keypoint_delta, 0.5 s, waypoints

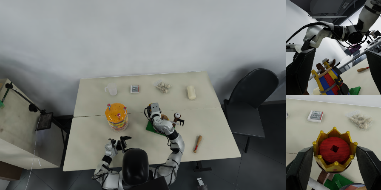R 67 937 539, -14 43 89, 99 -3 17, 52. L -65 972 307, 86 -51 -6, 31 61 -73, 66. Camera 1159, 0 82 57, 100 0 0

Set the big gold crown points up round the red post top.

R500500499486503497515502503 L500500500500500500500500500
